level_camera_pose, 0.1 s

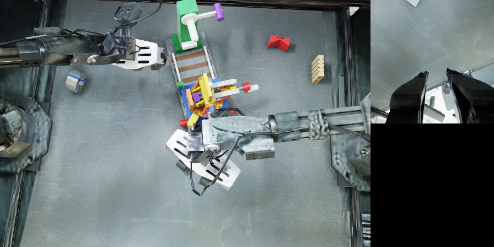R 26 799 81, -7 98 -19, 81 -6 -58, 23. L -51 832 367, 63 74 24, -78 58 24, 28. Camera 948, 1 97 25, 100 -1 0
R506700270493598481581494442023 L487708342563574524422558524028

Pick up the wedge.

R502701268490595470574487434024 L485711347554581523416554506026
